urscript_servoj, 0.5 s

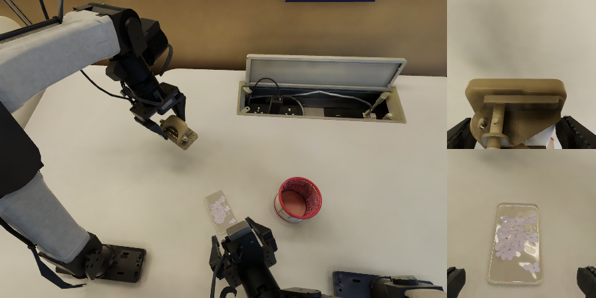R joints 98 95 31 9 52 47, 88 10 50, 73 46 -51, 54 -84 1, 76. L joints -13 112 93 -79 19 -69, 315 180 114, -21 -28 -94, 83 -55 -2, 51. Camera 50 2 566, 42 9 -90, 10 -99 -5
servoj([1.7087, 1.6530, 0.5407, 0.1605, 0.9067, 0.8217]) # right
rq_move(17) # right
servoj([-0.2345, 1.9577, 1.6216, -1.3745, 0.3255, -1.2061]) # left
rq_move(94) # left

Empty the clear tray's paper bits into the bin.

servoj([1.6378, 1.7479, 0.5653, 0.2868, 0.8583, 0.7417]) # right
rq_move(15) # right
rq_move(223) # left
